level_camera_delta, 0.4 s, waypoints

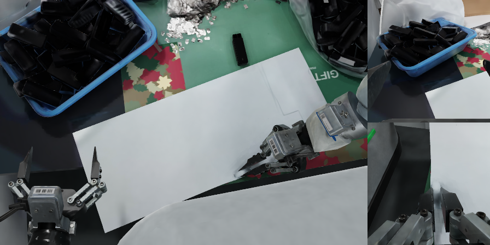R 115 912 159, -71 64 -29, -38 -1 92, 9. L -195 774 176, -1 26 97, 100 1 0, 101. Camera 923, 0 96 27, 100 0 0

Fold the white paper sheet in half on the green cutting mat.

R489436530496501498491 L500500500500500500500
